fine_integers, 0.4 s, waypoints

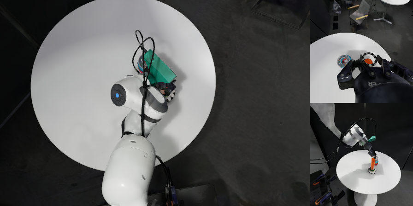R 657 -204 223, 32 -56 -76, -87 -49 0, 59. Camera 323 -88 1294, 21 -4 -98, -20 -98 -1
65684,-20414,22321,22995,-13396,8514,5872

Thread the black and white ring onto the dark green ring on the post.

65308,-19532,20630,22976,-13386,8552,1890
